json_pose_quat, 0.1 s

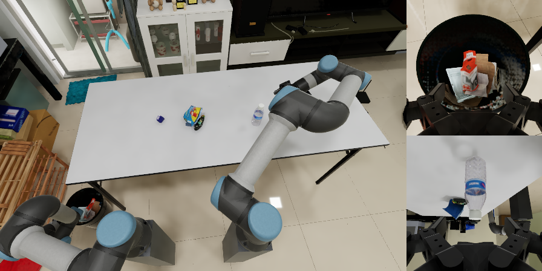R 652 -484 946, -20 84 -50, -97 -23 0, 85. L 220 826 344, 57 -11 -82, -18 -98 1, 85. Camera -147 -41 1812, 55 -2 -83, -4 -100 -1
{"right": {"position": [0.652, -0.484, 0.946], "rotation": [0.311, -0.679, 0.537, 0.392], "gripper": 0.085}, "left": {"position": [0.220, 0.826, 0.344], "rotation": [0.030, 0.949, -0.084, 0.301], "gripper": 0.085}}

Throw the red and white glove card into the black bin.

{"left": {"position": [0.187, 0.835, 0.396], "rotation": [0.027, 0.949, -0.083, 0.301]}}
